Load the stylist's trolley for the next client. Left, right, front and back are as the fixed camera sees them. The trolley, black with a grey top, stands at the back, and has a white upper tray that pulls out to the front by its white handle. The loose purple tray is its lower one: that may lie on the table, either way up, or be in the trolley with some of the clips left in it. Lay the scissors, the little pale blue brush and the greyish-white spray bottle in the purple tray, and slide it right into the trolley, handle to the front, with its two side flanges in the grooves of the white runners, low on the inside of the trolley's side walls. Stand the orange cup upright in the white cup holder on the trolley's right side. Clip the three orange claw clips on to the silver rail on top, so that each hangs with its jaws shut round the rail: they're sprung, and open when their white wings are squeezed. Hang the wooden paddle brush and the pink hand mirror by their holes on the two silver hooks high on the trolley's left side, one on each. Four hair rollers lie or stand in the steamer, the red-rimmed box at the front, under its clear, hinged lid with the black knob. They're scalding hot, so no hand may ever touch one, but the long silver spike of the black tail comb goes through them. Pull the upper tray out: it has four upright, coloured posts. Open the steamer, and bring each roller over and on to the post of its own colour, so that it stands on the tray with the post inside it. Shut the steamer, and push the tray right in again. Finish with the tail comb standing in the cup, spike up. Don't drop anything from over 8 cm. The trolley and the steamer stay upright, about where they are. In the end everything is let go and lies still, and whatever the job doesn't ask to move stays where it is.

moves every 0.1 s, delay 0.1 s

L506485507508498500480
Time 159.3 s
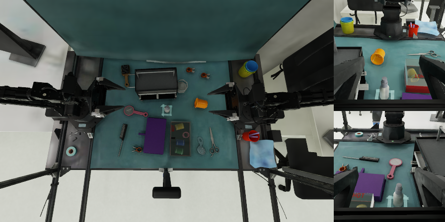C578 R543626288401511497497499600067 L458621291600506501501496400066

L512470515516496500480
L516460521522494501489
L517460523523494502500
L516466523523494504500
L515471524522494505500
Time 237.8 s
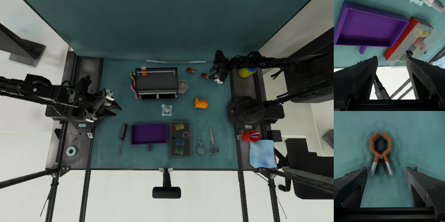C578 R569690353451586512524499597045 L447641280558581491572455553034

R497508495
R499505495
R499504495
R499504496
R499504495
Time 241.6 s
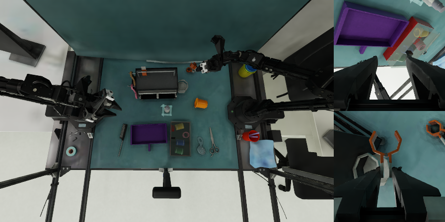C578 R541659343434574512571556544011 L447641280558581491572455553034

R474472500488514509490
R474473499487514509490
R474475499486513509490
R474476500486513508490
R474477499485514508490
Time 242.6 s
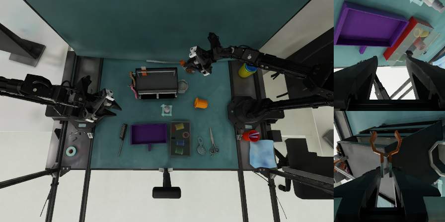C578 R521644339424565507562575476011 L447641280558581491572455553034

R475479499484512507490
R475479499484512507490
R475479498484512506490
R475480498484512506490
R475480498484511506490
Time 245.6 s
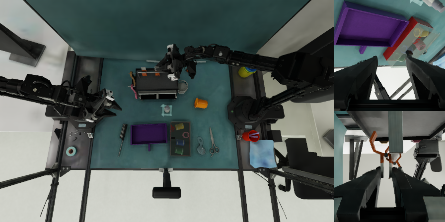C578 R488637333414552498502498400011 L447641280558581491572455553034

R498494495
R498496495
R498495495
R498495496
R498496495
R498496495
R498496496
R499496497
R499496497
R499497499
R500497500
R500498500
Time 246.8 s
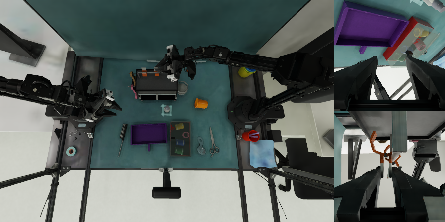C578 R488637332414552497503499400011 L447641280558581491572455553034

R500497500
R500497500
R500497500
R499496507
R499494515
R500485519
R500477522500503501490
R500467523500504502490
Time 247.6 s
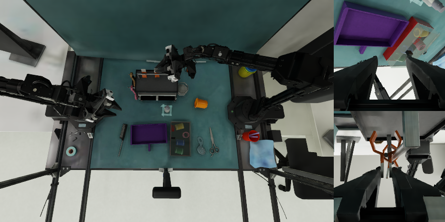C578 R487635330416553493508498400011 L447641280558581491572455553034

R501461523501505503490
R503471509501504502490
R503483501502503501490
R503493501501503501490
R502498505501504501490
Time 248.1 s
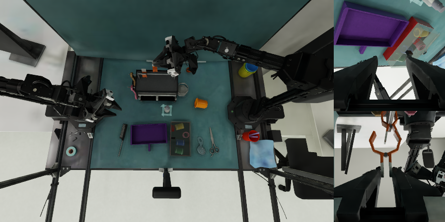C578 R486622329414550494507499400012 L447641280558581491572455553034

R504503509500505500490
R504507508500504499490
R504508508500504499490
R504509508500504499490
R505508511500504499490
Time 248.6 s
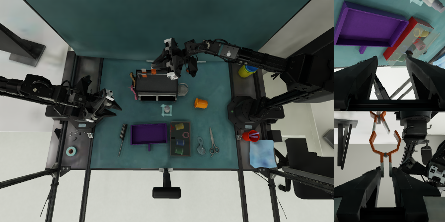C578 R486620325413548494507500400012 L447641280558581491572455553034

R505509514500504498490
R505508516500505498490
R505509516500505498490
R505508516500504499490
R504508517500504499490
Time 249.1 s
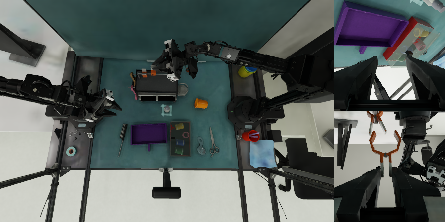C578 R486620324413548494507500400012 L447641280558581491572455553034

R504508515500503499490
R503506512500503499490
R501505507
R500503502
R500503501
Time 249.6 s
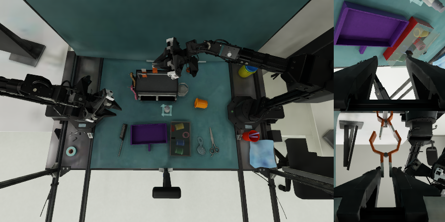C578 R487621328413549497504500400012 L447641280558581491572455553034

R500504501
R500502501
R500502501
R499502500
hold
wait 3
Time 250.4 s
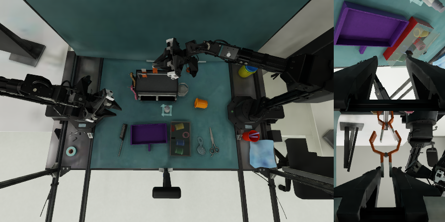C578 R487622328413549497504500400012 L447641280558581491572455553034

R500507500
R500513500
R501518499
R501518499
R500515499
R500510499
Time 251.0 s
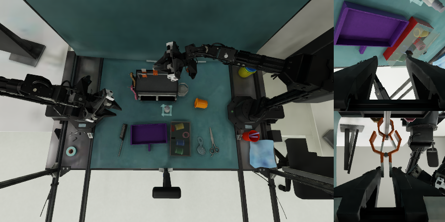C578 R487627328413549497503500400011 L447641280558581491572455553034

R501508499
R501508499
R501509499
R501510499
R501511499
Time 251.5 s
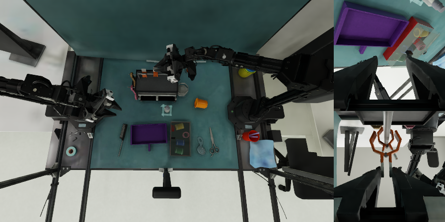C578 R487631328413549497503500400011 L447641280558581491572455553034

R500507499
R500503499
hold
R501502499
R501502499
R501502499
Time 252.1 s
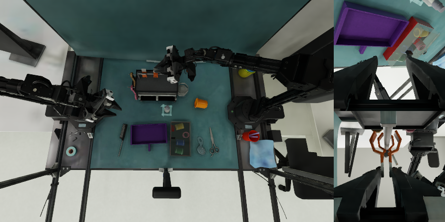C578 R487633328413549497503500400011 L447641280558581491572455553034

hold
hold
hold
hold
R500500500500500500536
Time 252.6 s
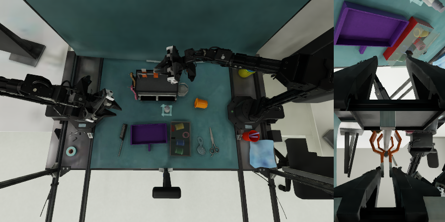C578 R487633328413549497503500400012 L447641280558581491572455553034

R500500500500500500536
R500500500500500500527
R500500500500500500508
hold
hold
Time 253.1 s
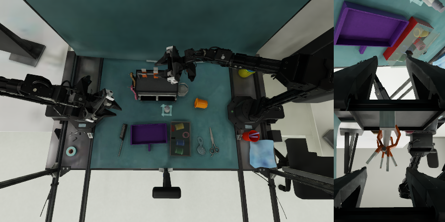C578 R487633328413549497503500400046 L447641280558581491572455553034

hold
R513493501
R527487503500500499500
R528483503
R530488508502502497500
R534496511502503493500
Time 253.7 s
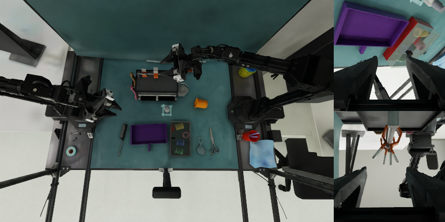C578 R494631329414551497503500400046 L447641280558581491572455553034

R535499512503502492500
R535505515504503490500
R535511516504503489500
R535516517504504488500
R523510512502503492500
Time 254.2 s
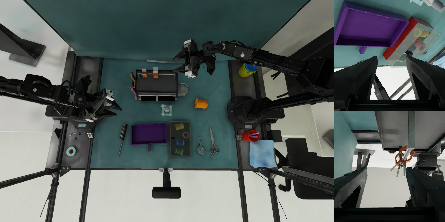C578 R509634336422563503499504400046 L447641280558581491572455553034

R522512511502503492500
R525516512503503490500
R530519516503503489500
R532523518503504489500
R532525518503504489500
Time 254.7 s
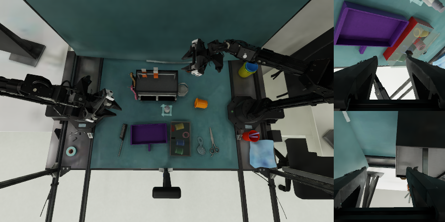C578 R520642342433574509496509400046 L447641280558581491572455553034

R530525516504504489500
R529527515503503489500
R528528515503503489500
R528530516503504489500
R528533515503504489500
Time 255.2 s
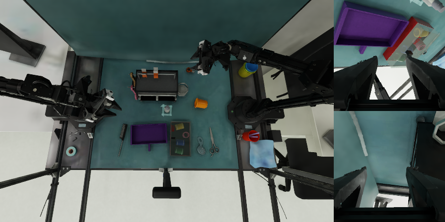C578 R533653349447583516493515401046 L447641280558581491572455553034

R527535514502503489500
R525533513502503490500
R517524510501502493500
R514520507501502494500
R513520506501502495500
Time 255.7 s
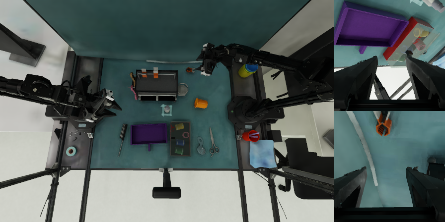C578 R542665355458588521491519402046 L447641280558581491572455553034

R512519506501502495500
R511517505500501495500
R509514503500501496500
R508513502500501497500
R507511503500501497500
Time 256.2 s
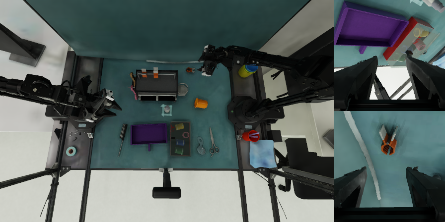C578 R546671357464590523491521403046 L447641280558581491572455553034

R507511503500501497500
R507510502500501497500
R507510501500501497500
R505508501
R503506500
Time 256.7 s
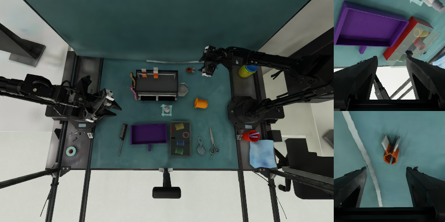C578 R549673359466591525490523403046 L447641280558581491572455553034

R502505500
R502504499
R502504499
R502504499
R502503500
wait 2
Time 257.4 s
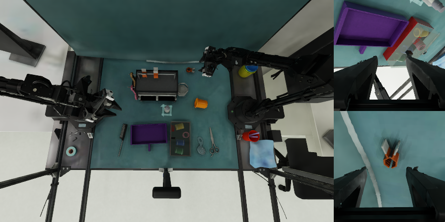C578 R549675359467591524490522403046 L447641280558581491572455553034

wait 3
R495513502
R492524503500499500500
R491524502
R491520502
R490517501
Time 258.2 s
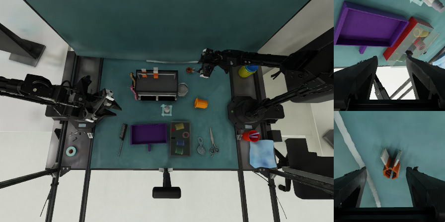C578 R548682360468592524489522403046 L447641280558581491572455553034

R491515501
R492509501
R492505501
R492504502
R491504502
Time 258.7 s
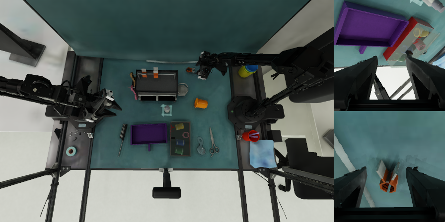C578 R547689361469592524489521403046 L447641280558581491572455553034

R490504502
R490503502
R490503502
R491500502
R492497501
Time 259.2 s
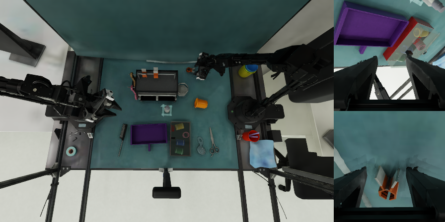C578 R546692362469592524489521403046 L447641280558581491572455553034

R493496501
R493496500
R494496501
R494496501
R495497500
R496497500
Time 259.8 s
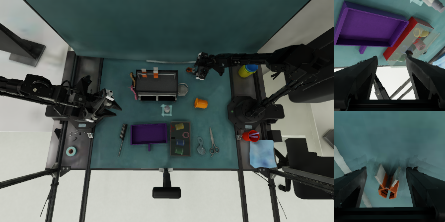C578 R545692362468592524490522403046 L447641280558581491572455553034

R498498500
hold
hold
hold
R500499500500500500460
R500499500500500500460
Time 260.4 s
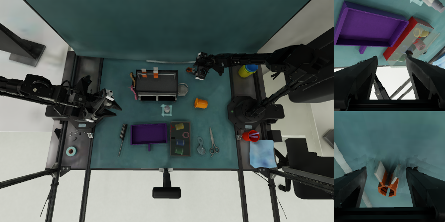C578 R544692362468592524491522403039 L447641280558581491572455553034

R500500500500500500468
R501499500500500500487
R501500500500500500489
R500500500500500500489
R501500500499500500489
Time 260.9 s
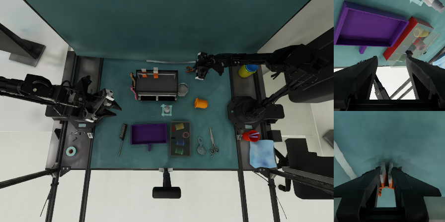C578 R544691362468591524491522403012 L447641280558581491572455553034

R500483499501499500490
R500467500502498500490
R496459499508493500490
R491461497512488500490
R488467494515484500490
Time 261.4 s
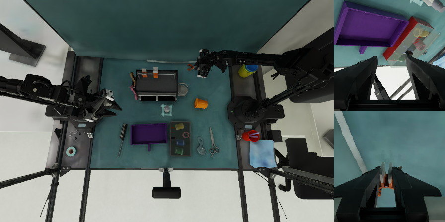C578 R544682362467590527497527404012 L447641280558581491572455553034

R489471493516483500490
R491475492516483500490
R491477492516483500490
R490477492516483500490
R490477491516483500490
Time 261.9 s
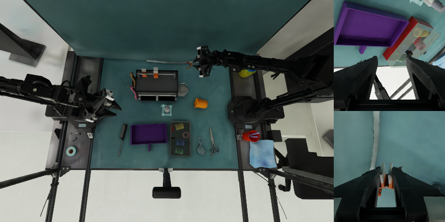C578 R539669359458582538519549415012 L447641280558581491572455553034

R490478491516483499490
R490478491516483499490
R490478491517483499490
R489478491517484500490
R488479490517483500490
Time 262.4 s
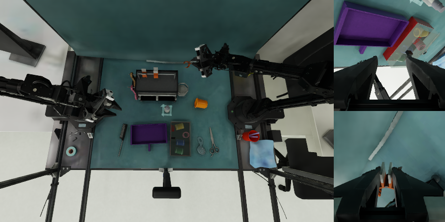C578 R534658356448572546538568437012 L447641280558581491572455553034

R489480491517483499490
R489480491517484499490
R489481490517484499490
R488481490518484499490
R487481490518484499490
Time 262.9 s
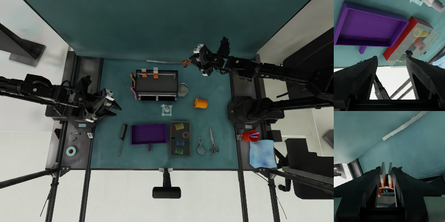C578 R529648352436560549550580468012 L447641280558581491572455553034

R487482490518484498490
R487483489518484498490
R487483489518484498490
R487484489518484498490
R487485489518484498490
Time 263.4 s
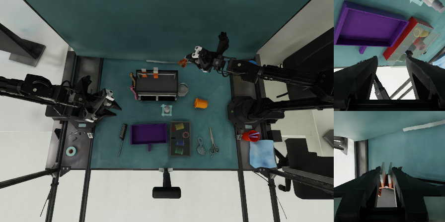C578 R524639348426548548556583503012 L447641280558581491572455553034

R487484489518484498490
R486485489518484498490
R486484489518484497490
R485484489518484497490
R484483490518484498490
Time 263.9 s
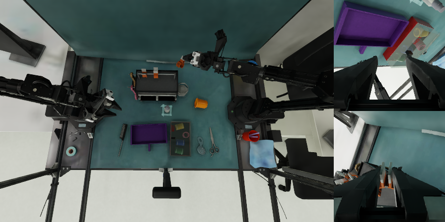C578 R519633344418539542554575537012 L447641280558581491572455553034

R484484489518484498490
R484485490519484498490
R484488490518485497490
R483490490518485497490
R484492491518485496490
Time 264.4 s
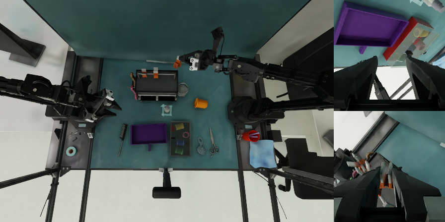C578 R514626339410532531544558568012 L447641280558581491572455553034

R483493490517485496490
R483494490517485496490
R483495490517485496490
R483497490517485496490
R484497490517485496490
